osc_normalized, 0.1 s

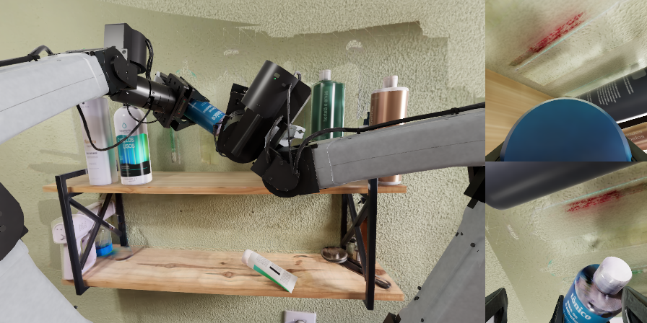R 234 2 460, 98 0 20, 19 30 -94, 80. L 318 106 485, 78 -60 -19, -21 -52 83, 57. Camera -234 5 444, 99 -1 -16, -1 -100 -2

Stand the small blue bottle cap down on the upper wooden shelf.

[0.012, -0.084, -0.002, -0.096, 0.028, -0.028, -0.62, 0.032, -0.015, -0.007, 0.093, -0.024, 0.004, 0.16]
